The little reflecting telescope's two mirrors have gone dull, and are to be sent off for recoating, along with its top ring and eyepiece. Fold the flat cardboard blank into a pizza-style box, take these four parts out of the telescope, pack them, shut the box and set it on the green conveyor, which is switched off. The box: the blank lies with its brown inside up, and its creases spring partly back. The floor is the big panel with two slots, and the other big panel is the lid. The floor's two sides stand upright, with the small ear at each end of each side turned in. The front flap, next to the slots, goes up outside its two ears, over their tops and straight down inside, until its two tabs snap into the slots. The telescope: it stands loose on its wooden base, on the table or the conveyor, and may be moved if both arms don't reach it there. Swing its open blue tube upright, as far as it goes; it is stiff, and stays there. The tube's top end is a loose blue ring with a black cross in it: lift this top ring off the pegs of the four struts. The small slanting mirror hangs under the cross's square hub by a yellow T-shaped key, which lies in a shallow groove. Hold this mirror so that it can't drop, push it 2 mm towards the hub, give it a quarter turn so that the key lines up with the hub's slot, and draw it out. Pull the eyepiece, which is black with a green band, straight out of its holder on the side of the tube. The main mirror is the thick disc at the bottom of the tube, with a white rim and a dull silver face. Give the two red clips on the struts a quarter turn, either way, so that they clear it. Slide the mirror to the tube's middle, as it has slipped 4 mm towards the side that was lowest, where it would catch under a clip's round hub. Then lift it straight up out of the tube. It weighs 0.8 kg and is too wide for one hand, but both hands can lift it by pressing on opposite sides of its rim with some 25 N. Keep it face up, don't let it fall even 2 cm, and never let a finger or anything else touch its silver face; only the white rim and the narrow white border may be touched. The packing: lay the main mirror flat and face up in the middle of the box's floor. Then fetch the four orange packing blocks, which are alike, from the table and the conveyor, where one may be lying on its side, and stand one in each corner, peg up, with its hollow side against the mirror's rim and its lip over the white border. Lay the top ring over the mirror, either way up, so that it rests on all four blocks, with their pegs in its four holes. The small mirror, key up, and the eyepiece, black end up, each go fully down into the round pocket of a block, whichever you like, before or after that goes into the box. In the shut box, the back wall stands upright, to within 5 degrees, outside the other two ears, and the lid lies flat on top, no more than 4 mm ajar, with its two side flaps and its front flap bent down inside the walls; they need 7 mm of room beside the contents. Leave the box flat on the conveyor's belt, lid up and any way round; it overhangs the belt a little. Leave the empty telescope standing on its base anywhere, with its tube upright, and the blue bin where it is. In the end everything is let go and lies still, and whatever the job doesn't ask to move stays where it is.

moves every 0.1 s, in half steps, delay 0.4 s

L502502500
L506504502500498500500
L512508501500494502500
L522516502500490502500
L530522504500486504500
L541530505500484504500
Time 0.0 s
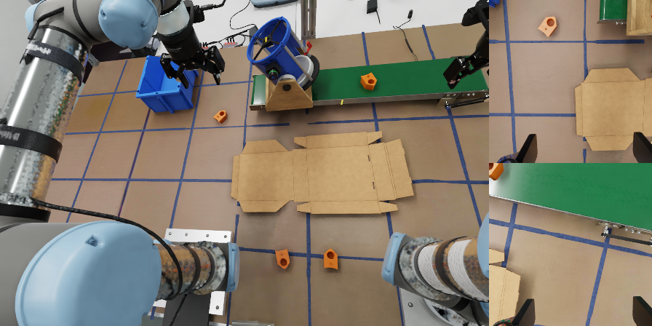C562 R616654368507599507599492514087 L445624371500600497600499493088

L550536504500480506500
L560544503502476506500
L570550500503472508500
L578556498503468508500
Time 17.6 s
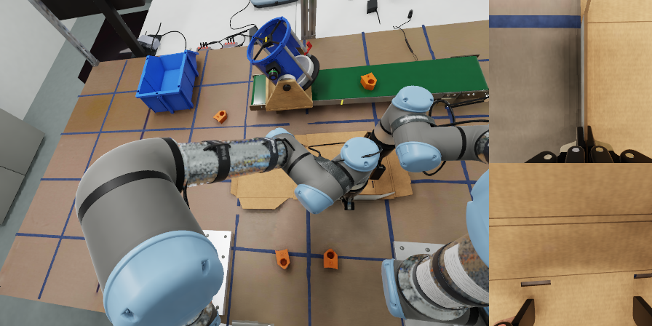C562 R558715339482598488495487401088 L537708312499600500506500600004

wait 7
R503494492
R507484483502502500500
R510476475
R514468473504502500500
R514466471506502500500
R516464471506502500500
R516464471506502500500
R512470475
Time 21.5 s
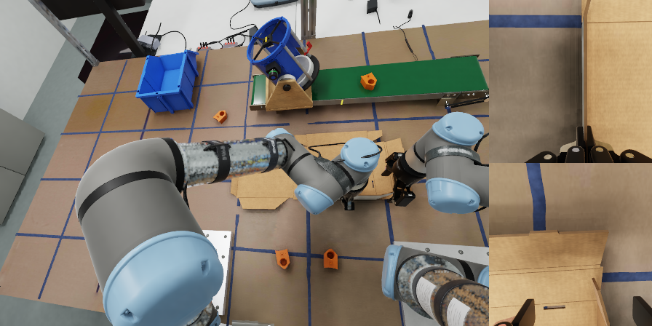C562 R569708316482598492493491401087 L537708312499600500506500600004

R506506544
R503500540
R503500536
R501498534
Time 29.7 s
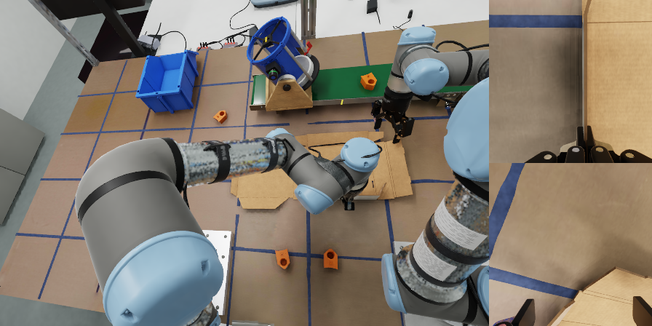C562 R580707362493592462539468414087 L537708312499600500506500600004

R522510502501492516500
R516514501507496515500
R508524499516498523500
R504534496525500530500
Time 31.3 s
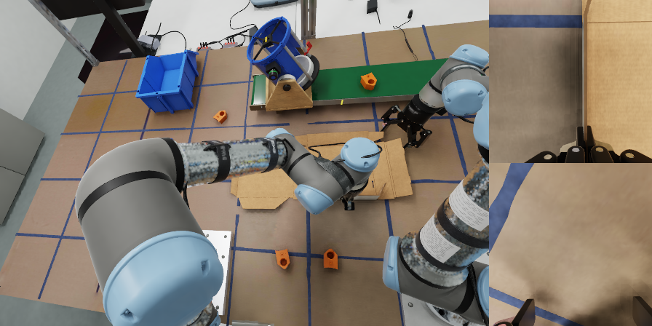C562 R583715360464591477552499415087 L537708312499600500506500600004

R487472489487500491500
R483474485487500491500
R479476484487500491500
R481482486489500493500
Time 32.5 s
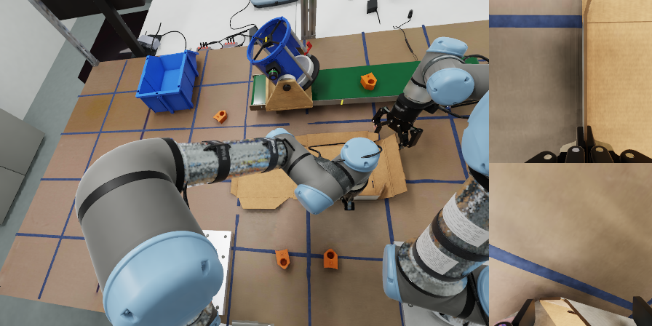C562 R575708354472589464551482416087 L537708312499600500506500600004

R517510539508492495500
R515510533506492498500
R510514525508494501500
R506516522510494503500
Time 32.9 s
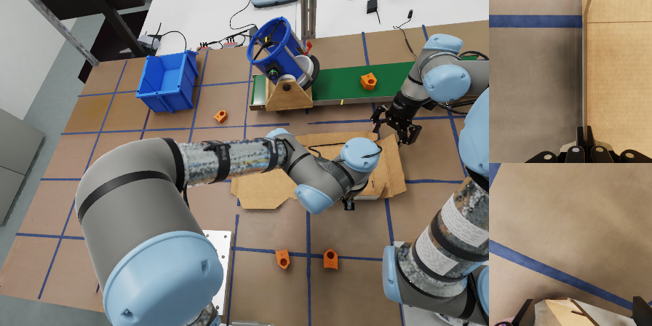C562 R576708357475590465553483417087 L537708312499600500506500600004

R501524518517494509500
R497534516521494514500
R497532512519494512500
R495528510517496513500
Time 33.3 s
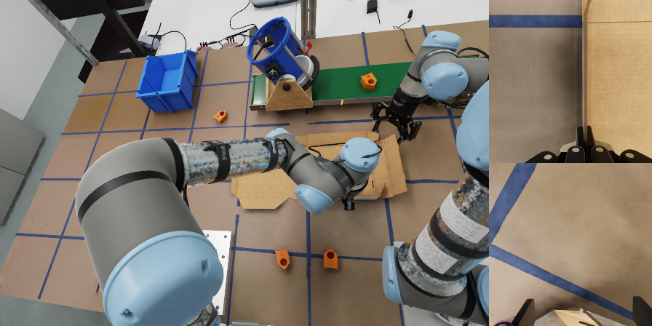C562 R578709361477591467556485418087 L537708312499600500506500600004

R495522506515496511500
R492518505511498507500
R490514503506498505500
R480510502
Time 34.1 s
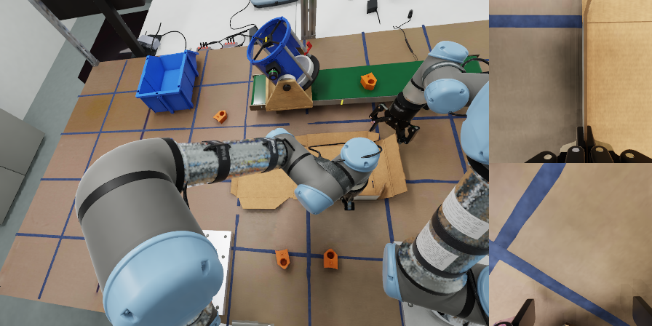C562 R577714363470593477559499419087 L537708312499600500506500600004

R492484471
R495480468
R498482470
R498486474
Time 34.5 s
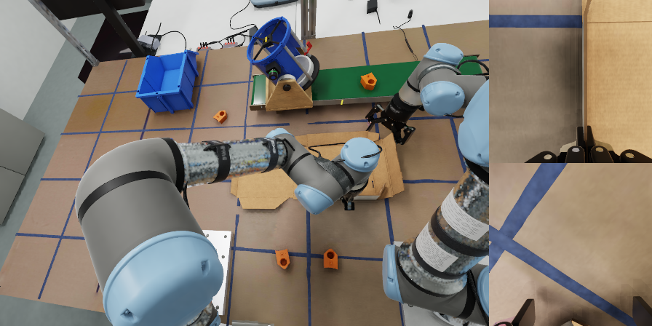C562 R573715363470593477559500420087 L537708312499600500506500600004

R500490478
R501494482
R501496484
R501496486
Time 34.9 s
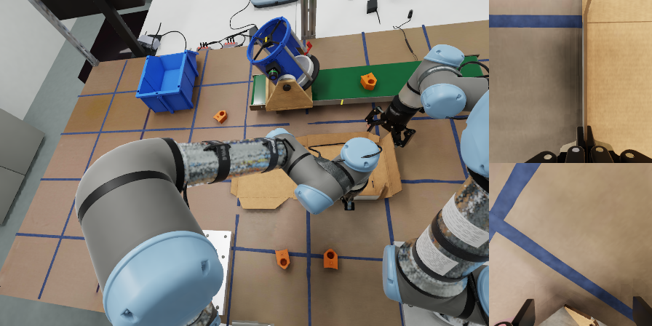C562 R572712359470593477560500420087 L537708312499600500506500600004

R501496488
R501496490
R501496490
R501498492
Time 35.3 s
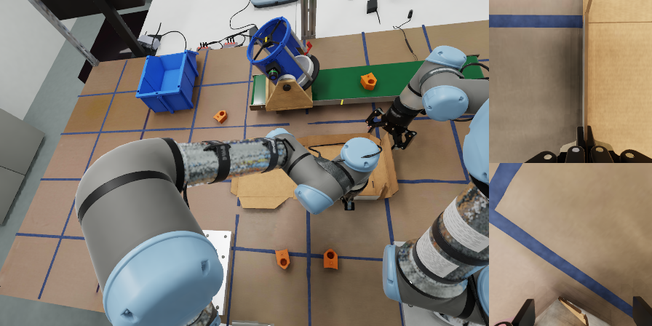C562 R572711357470593477560500420087 L537708312499600500506500600004

R501498492
R501498492
R501498492
R501498492
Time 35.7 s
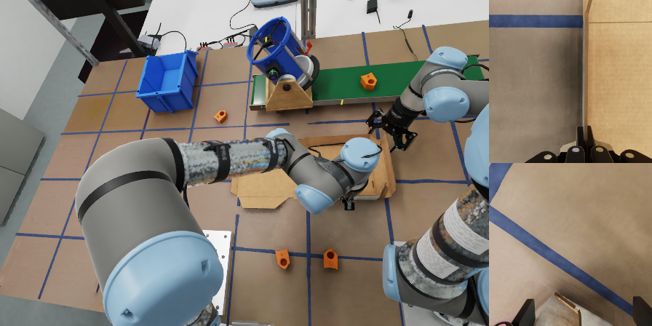C562 R572711356470593477560500420087 L537708312499600500506500600004

R501498492
R501498492
R501498490
R501498492
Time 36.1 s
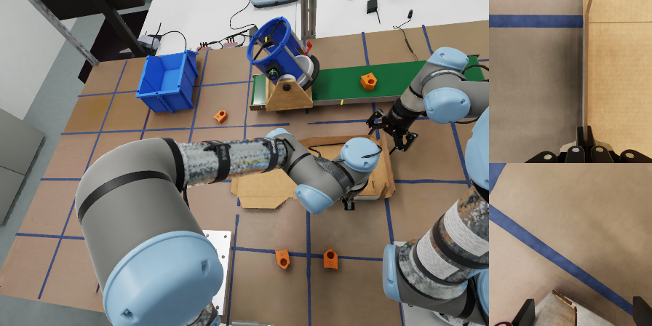C562 R572710355470593477560500420087 L537708312499600500506500600004

R502498494
R502500496
hold
hold
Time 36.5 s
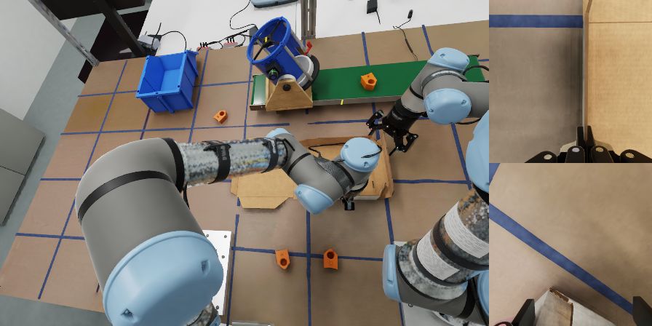C562 R572710354470593477560500420087 L537708312499600500506500600004

hold
hold
hold
hold
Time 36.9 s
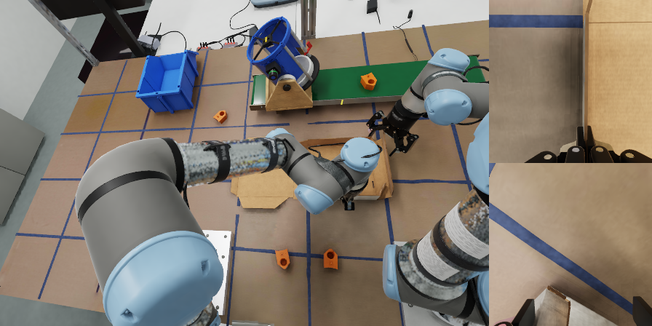C562 R572710354470593477560500420087 L537708312499600500506500600004

hold
R496498498500508500500
R492496497500516498500
R487496493498526498500
R483494493498530498500
R477492492494540498500
R471488490490546499500
R465492491492554503500
R461496489495560506500
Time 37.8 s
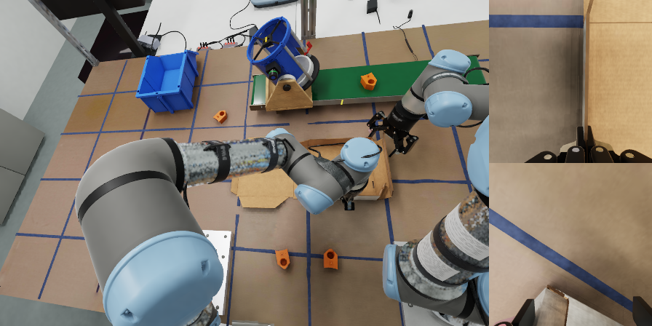C562 R571710353470593478556499417087 L537708312499600500506500600004

R467496491492548497500
R477492494485534487500
R488488495476522478500
R494486497471512470500
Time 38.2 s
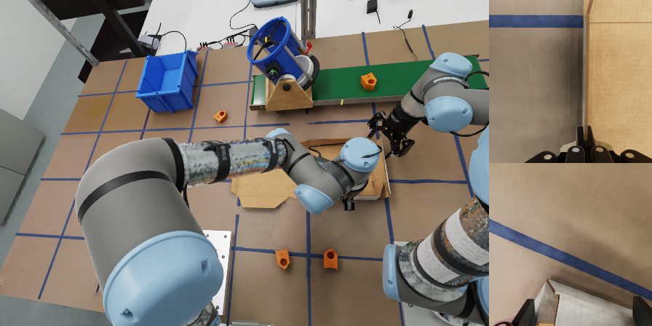C562 R569709352466592482539496408087 L537708312499600500506500600004

R498484498467508469500
R500484498467506467500
R488488501475504462500
R478492502484502457500
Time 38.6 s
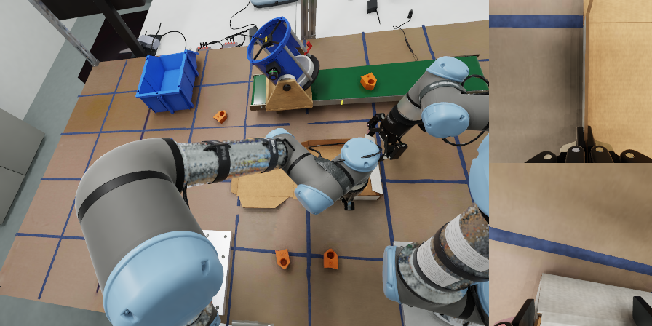C562 R565708351468593481522488403087 L537708312499600500506500600004

R476494502493500462500
R468496503499500460500
R464498503501500460500
R468498505501500466500
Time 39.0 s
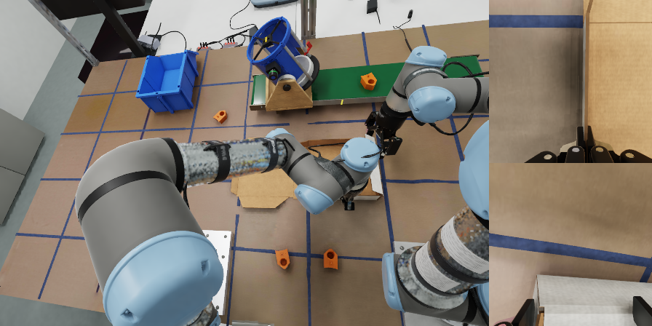C562 R565707350481593470517473405087 L537708312499600500506500600004

R479500512502514476500
R490502519501530486500
R498502526501544492500
R505504532500554496500
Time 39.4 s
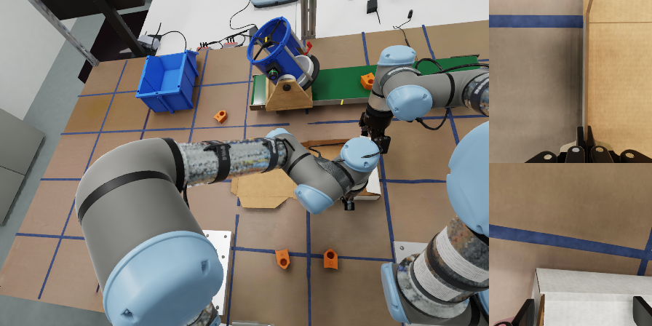C562 R562706350495595469513469406087 L537708312499600500506500600004

R507504536500558498500
R509504535500560500500
R509504535500562500500
R509504535500562500500
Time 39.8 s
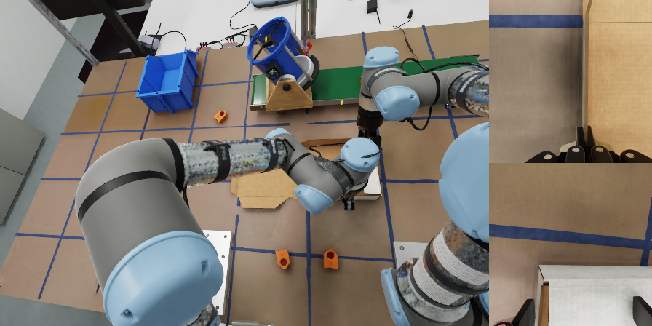C562 R560706352500595469501469405087 L537708312499600500506500600004

R510502525500564500500
R511502515500566500500
R512502505500568500500
R512502495500570500500
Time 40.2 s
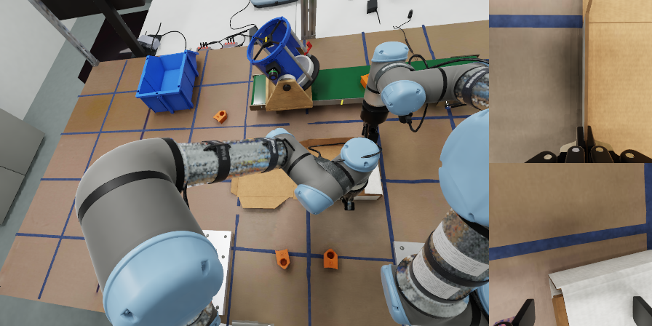C562 R561707356493595470478469408087 L537708312499600500506500600004

R513500491502570500500
R513500489502570500500
R513500487502570500500
R513500487500570502500
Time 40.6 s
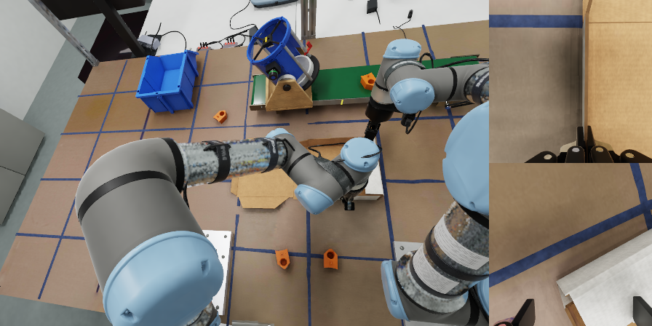C562 R563708358485595473453469417087 L537708312499600500506500600004

R513500487500570502500
R513500489500570502500
R505496488500568502460
R499492486500564502460
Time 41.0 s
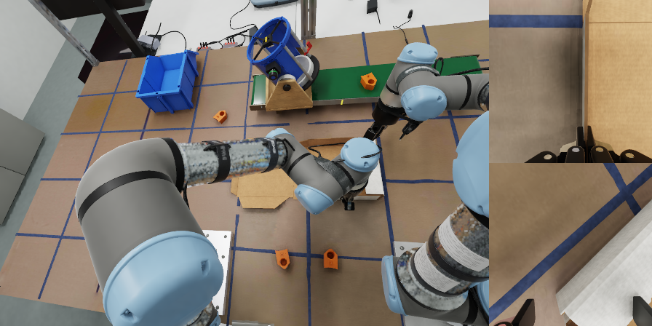C562 R565708357478595478431470434087 L537708312499600500506500600004

R491488485500562502460
R487486485500560504490
R485484485500558504472
R485484485500558504487
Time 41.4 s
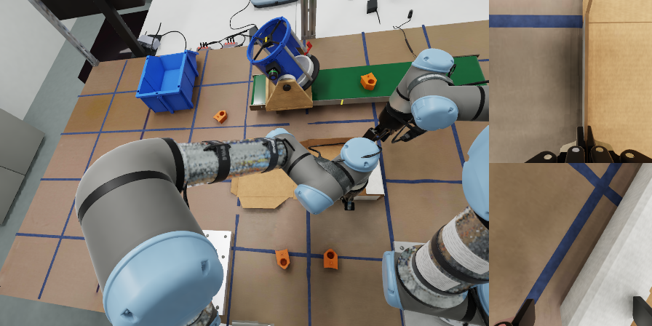C562 R566708355473595486415469457087 L537708312499600500506500600004

R485484485500558504500
R483484483500558504500
R487488487500544504500
R489490491500530504500
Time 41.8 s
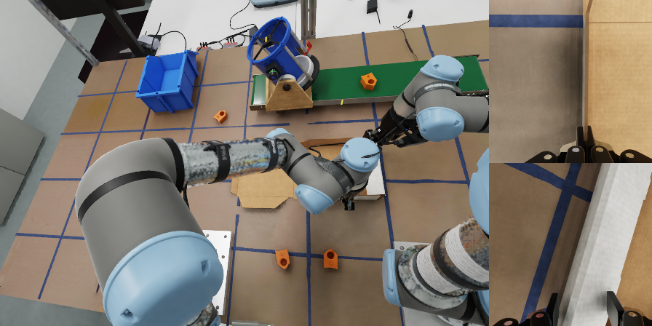C562 R565706353468595494407468482047 L537708312499600500506500600004

R494494497500518502500
R496496498500510502500
hold
hold
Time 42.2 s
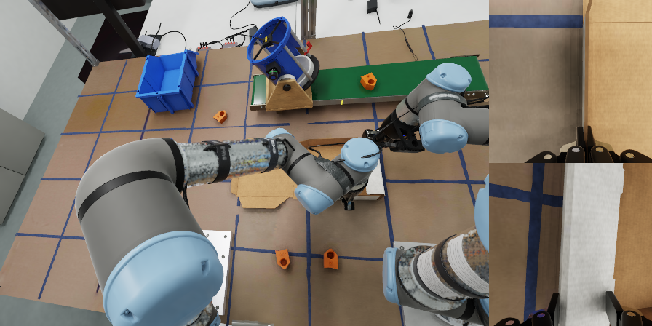C562 R563705351467594500406467500046 L537708312499600500506500600004

hold
hold
hold
hold
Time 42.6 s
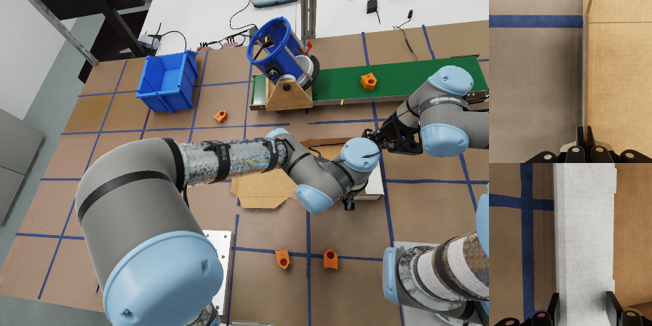C562 R563704351466594502406466506046 L537708312499600500506500600004

hold
R500504500499498492493
R500506500499498486493
R500510500498498478493
R500512502498500474490
R500514502498500472500
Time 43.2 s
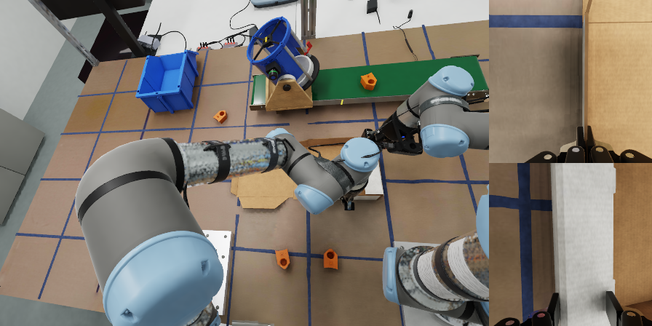C562 R562704351466594503406466507046 L537708312499600500506500600004

R500514502498500470500
R500514502498500470500
R500512502498500470500
R500512502498500470500
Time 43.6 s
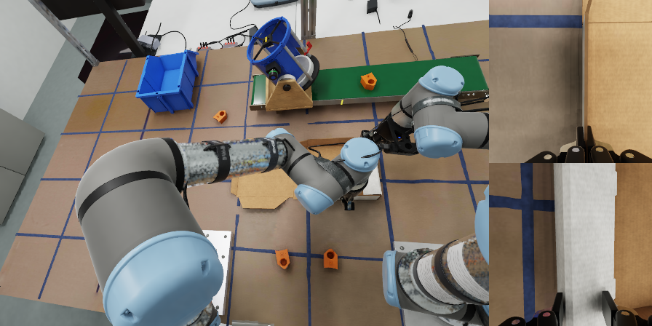C562 R562705351474597502404474506039 L537708312499600500506500600004

R500512502500500470500
R502510502500500476500
R504508502501500482495
R506506502499500488495
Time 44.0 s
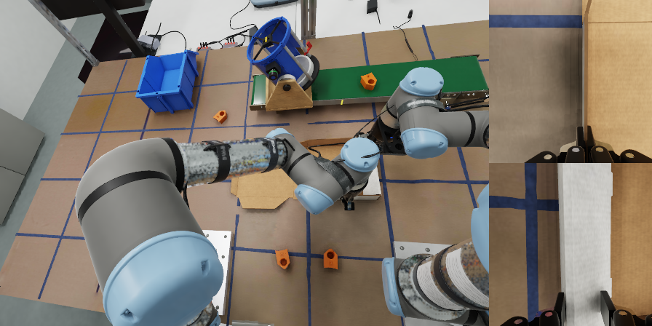C562 R562707351486599501401486506036 L537708312499600500506500600004

R506506502499500492495
R508506501
R508506501
R508504501
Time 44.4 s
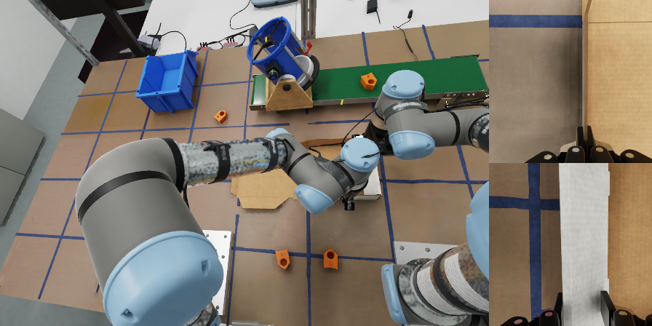C562 R562708351496600500400496506036 L537708312499600500506500600004

R508504501500500496489
R508504499500500496489
R510504499500500496489
R510506499
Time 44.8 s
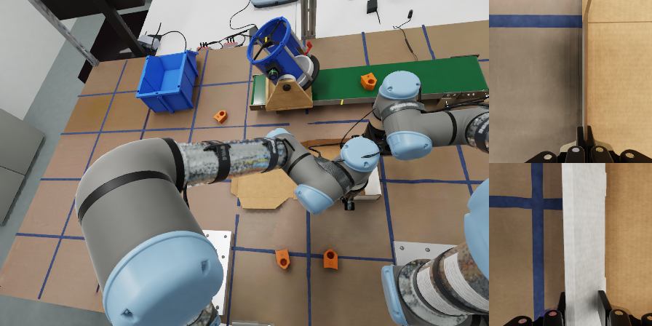C562 R563708351497600500400497506031 L537708312499600500506500600004

R508506499
R508506497500500496500
R508506497
R506504498
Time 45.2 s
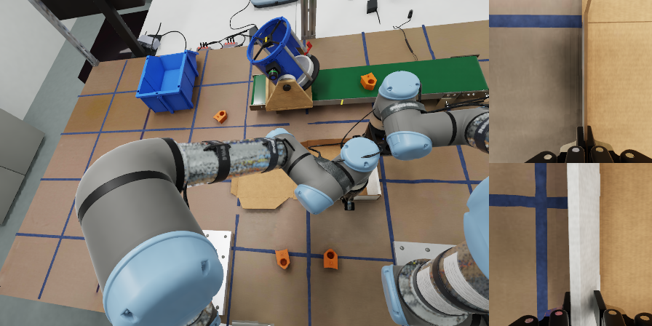C562 R564709351499600500400499506020 L537708312499600500506500600004

R504504498
hold
hold
hold
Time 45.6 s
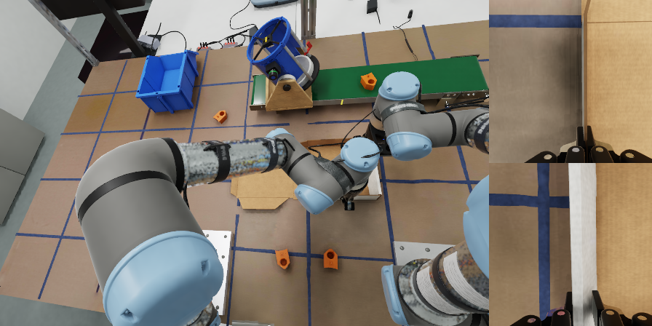C562 R565709351500600501400500506020 L537708312499600500506500600004

hold
hold
hold
R500498500500500500480
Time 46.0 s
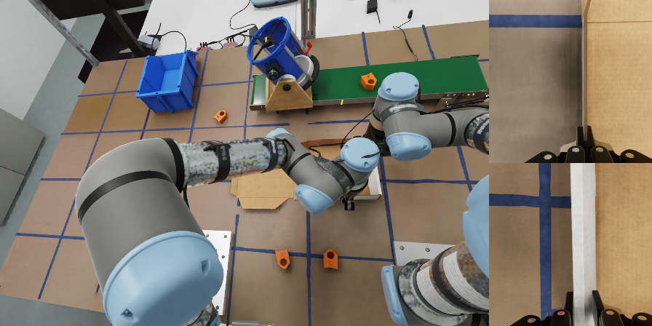C562 R565709351500600501400500506020 L537708312499600500506500600004

R502498502500500500480
R502498502500500500480
hold
R500498502500500502490
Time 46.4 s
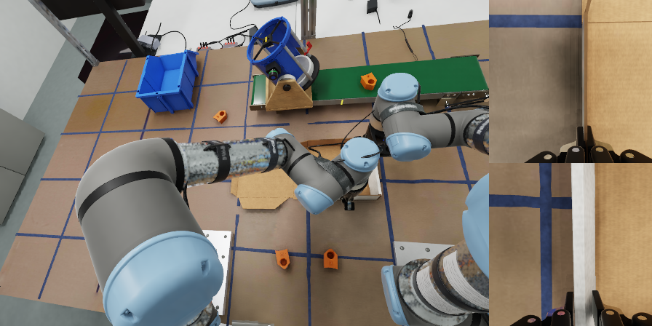C562 R565710350500600500400500506020 L537708312499600500506500600004

R500498502500500502490
R500498502500500502490
hold
hold
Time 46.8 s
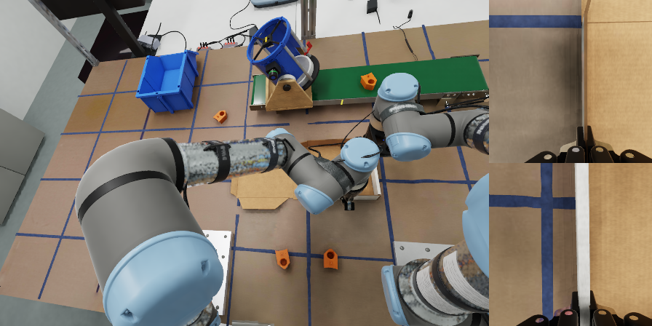C562 R565710350501600500400501506010 L537708312499600500506500600004

hold
hold
hold
hold
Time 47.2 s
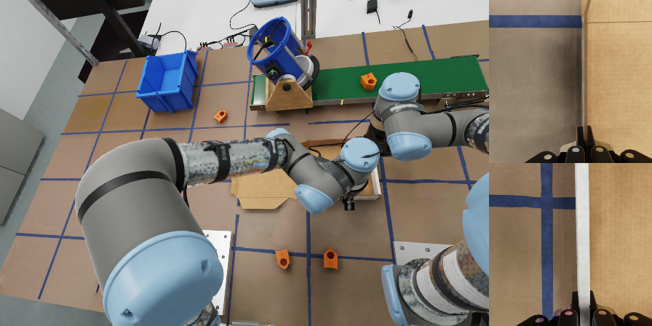C562 R565710350500600500400500506010 L537708312499600500506500600004

hold
R500500500500500500516 L500500500500500500522
R500500500500500500516 L500500500500500500522
R500500500500500500516 L500500500500500500522
R500500500500500500516 L500500500500500500522
R500502498500500500510 L500500500500500500516
hold
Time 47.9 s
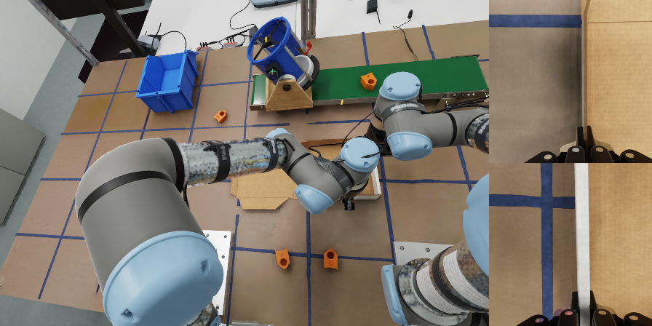C562 R565709351500600500400500506010 L537708312499600500506500600004

hold
hold
hold
hold
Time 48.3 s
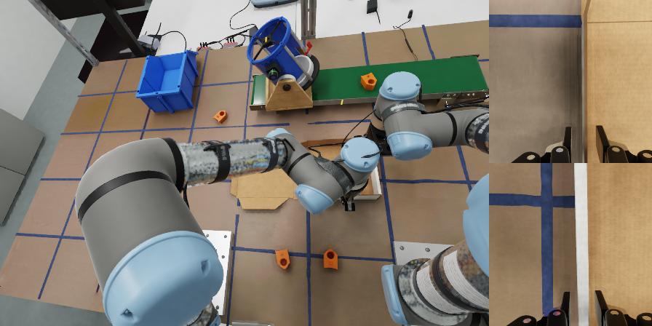C562 R565709351500600500400500506025 L537708312499600500506500600026

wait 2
R500488500 L500488500
R500474502 L500476500
R500464502 L500464500
R500454504 L502454502
R500450504 L502450502
R500458502 L502458502
R500458502 L502456500
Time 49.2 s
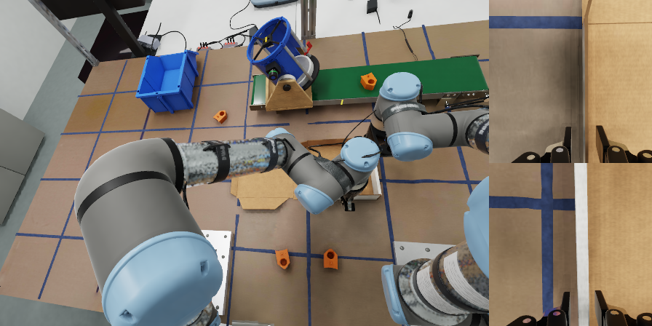C562 R565708350500600500400500506025 L536707312499600500506500600026

R500456502 L502456500
R500454502 L502452500
R500450502 L502450500
R500448504 L502448500
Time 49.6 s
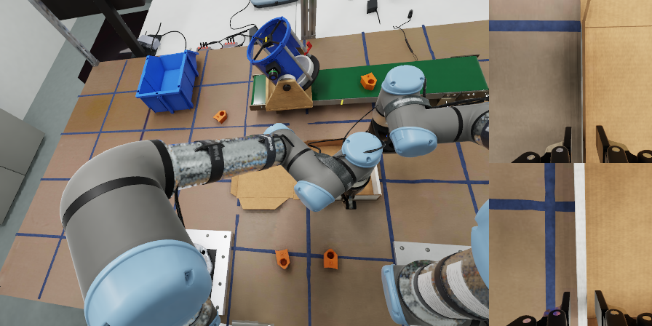C562 R565703350500600500400500506025 L536702312499600500506500600026

R500458504 L502458500
R500470504 L502468500
R500480502 L502480500
R500488502 L502488500
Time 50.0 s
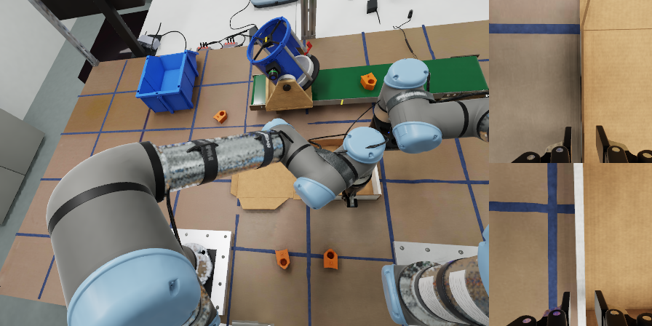C562 R565698350500600500400500506025 L536696312499600500506500600026

R500492502 L502492500
R500496502 L502494500
L502496500
hold
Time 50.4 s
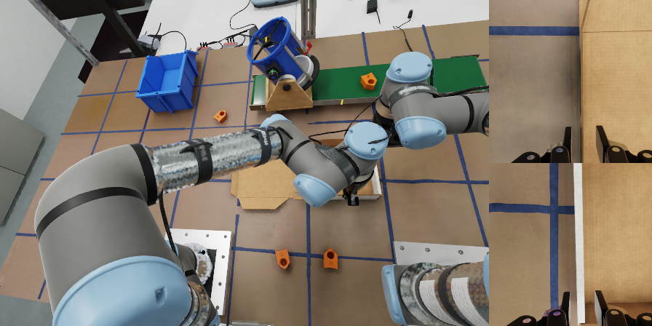C562 R565694350500600500400500506025 L536693312499600500506500600026

hold
hold
hold
hold
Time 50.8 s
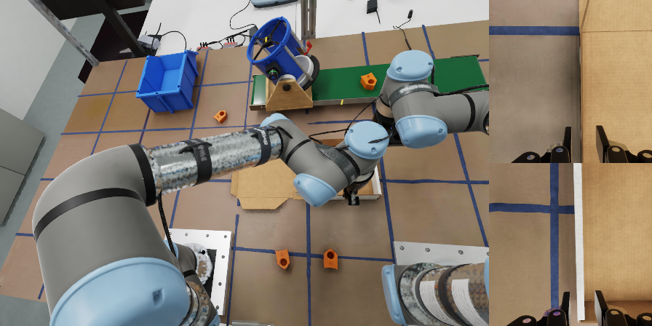C562 R565694350500600500400500506025 L537692312499600500506500600026

R527476510500508500500
R590420527498524500500
R653364532498540500500
R669346526500544500500
R636376515500536500500
R589416505500524500500
R548452500500514500500
R522476500500506500500
